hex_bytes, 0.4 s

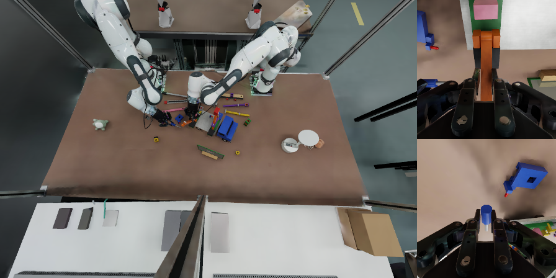R -289 955 445, 51 85 -12, 42 -12 90, 17. L -127 913 457, -17 92 -35, 90 0 -44, 16. Camera 1053, 0 95 31, 100 0 0

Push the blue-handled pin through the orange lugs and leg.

766A7A82C638809918FFE800800800800800800FFF
